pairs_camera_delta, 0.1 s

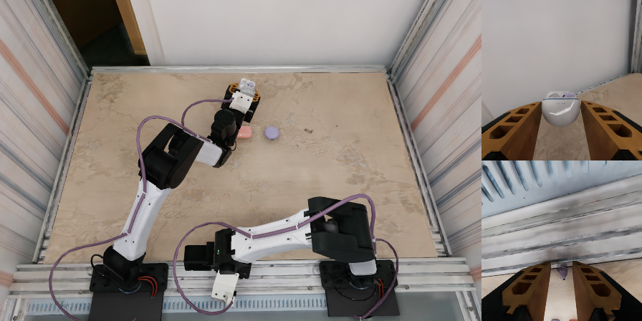R -21 283 919, 3 37 93, -98 -18 10, 28. L 14 -222 1061, 31 -87 37, 93 36 5, 49. Camera 950, 1 -50 -87

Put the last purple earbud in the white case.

R: position x=+1 y=+0 z=+0 rotation rx=+0.0 ry=+0.1 rz=+0.0 grip=-16 | L: rotation rx=+0.0 ry=-0.1 rz=+0.0 grip=-43
